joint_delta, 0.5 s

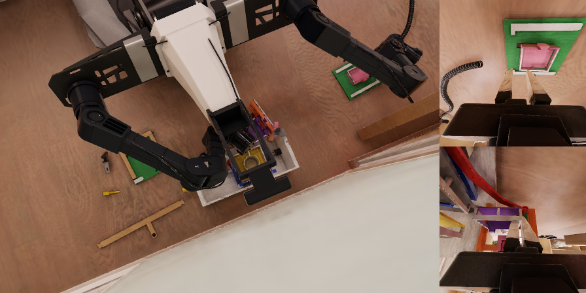R joints 54 140 -69 -44 -17 105, 108 92 102, -6 49 -87, -99 -16 -2, 4. L joints 53 143 -57 -46 -46 24, 87 639 74, 0 -1 -100, 4 -100 1, 23. Camera 328 -115 1494, -13 6 -99, 42 91 0

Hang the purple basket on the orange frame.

R507514481505495504496 L500500500500500500499
